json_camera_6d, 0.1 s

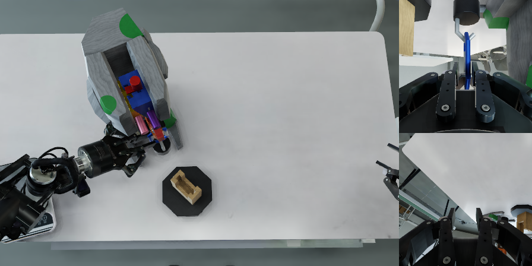R 399 50 938, -38 -34 86, -52 85 10, 39. L -125 18 1072, 77 -29 57, -50 -83 24, 23. Camera 1183, 0 -28 -96
{"right": {"position": [0.399, 0.050, 0.938], "rotation": [0.767, 0.410, 0.493, -0.519, 0.848, 0.103], "gripper": 0.039}, "left": {"position": [-0.125, 0.018, 1.072], "rotation": [-0.406, 0.471, 0.783, -0.498, -0.832, 0.243], "gripper": 0.023}}

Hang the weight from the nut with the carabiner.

{"right": {"position": [0.399, 0.050, 0.938], "rotation": [0.768, 0.410, 0.493, -0.519, 0.848, 0.103], "gripper": 0.040}, "left": {"position": [-0.126, 0.016, 1.072], "rotation": [-0.407, 0.472, 0.782, -0.502, -0.831, 0.240], "gripper": 0.026}}
